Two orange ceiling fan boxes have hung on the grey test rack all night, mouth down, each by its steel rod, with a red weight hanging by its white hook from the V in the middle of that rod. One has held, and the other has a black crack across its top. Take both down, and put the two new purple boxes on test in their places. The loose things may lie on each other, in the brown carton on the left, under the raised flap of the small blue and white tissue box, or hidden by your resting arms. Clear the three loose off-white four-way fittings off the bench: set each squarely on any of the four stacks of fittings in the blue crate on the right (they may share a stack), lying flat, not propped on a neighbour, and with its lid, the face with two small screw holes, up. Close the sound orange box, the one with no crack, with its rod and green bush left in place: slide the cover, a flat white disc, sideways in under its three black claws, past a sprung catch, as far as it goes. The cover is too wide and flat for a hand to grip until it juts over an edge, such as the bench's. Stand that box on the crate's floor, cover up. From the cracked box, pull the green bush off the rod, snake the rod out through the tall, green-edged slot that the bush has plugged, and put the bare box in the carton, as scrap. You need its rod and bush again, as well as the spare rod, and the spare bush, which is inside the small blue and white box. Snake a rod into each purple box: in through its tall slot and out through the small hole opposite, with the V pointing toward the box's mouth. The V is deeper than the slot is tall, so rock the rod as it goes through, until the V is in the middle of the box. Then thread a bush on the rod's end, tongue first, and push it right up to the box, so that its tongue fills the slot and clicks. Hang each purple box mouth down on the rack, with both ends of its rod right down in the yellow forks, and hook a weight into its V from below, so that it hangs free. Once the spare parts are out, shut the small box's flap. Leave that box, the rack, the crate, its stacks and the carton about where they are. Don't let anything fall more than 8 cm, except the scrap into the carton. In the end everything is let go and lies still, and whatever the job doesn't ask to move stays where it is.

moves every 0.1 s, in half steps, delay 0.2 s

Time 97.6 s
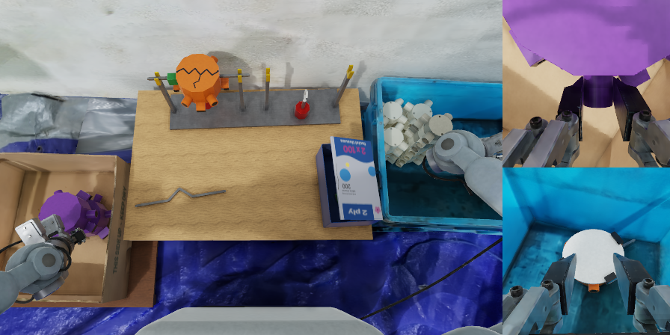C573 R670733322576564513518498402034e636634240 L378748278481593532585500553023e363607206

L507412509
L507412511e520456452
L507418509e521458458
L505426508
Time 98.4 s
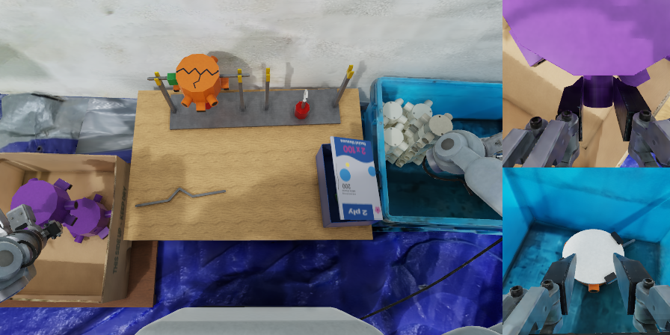C573 R670733322576564513518498402034e636634240 L379719279481593532585499553023e369593187

L502496504
L502496504
L500498504
hold
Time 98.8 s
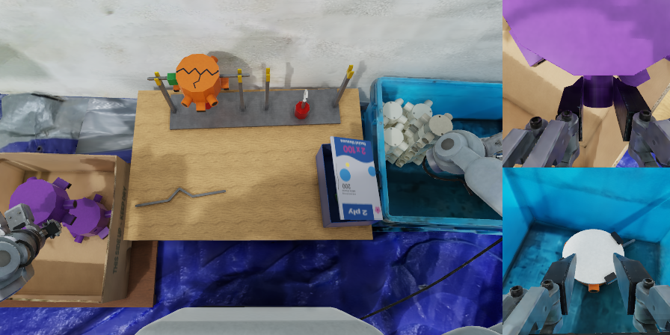C573 R670733322576564513518498402034e636634240 L379718279481593533585499553023e370593186

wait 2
R496490502499492492500 L510498503500502496490
R490480503499482484500 L520494504501502492490
R472460506495462466500 L545486514505504482490
R461440509492444452500 L566482517506506475490
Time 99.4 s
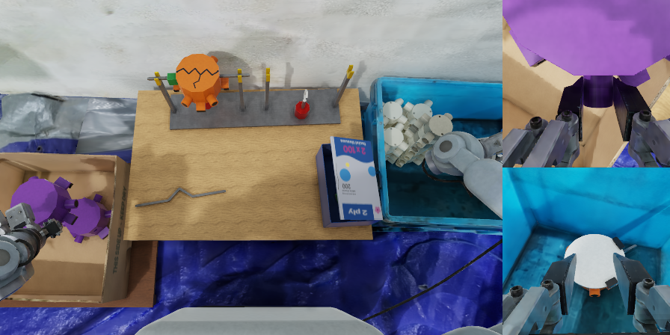C573 R670731323578560516522497402034e636633239 L380718280483593533585497552023e370593186

R443436509489432443500 L578478524508508471490
R438432507491428437500 L584476523507508467490
R426444500491432435500 L586474525507508465490
R422448498493434432500e507506463 L582474526507508467490
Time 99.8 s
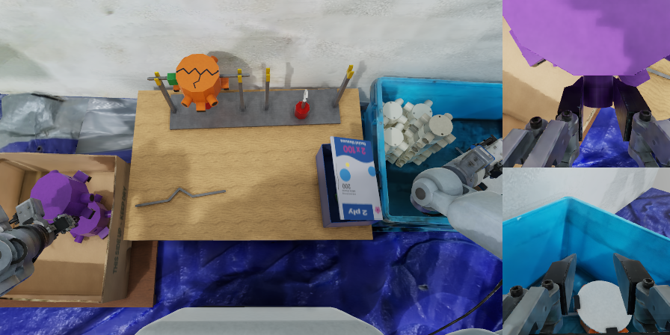C573 R663715327582528549555479419034e638631235 L394714283502593536585479548023e371592183

R410456501494436428500e504516470 L580476526507508467490e497494514
R411460497498442426500 L584476525507508467490e494494521
R400466504504442423500 L584480519505508467490
R396468506508442421500 L584480519507508465490
